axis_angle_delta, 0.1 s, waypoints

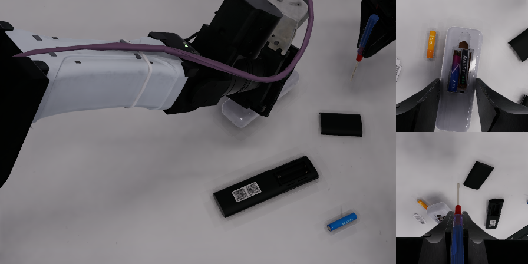R 376 -249 127, -2 -2 -100, -96 -29 2, 13. L 354 -95 66, 59 -50 -63, -65 -76 0, 45. Camera -124 7 696, 53 -1 -85, -2 -100 0

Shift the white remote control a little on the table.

right position: 0.0 0.0 0.0; rotation: 0.42 0.62 0.67 0.7; gripper: 0.0
left position: -0.8 0.0 -0.9; rotation: 0.53 0.55 -0.64 3.6; gripper: 3.8
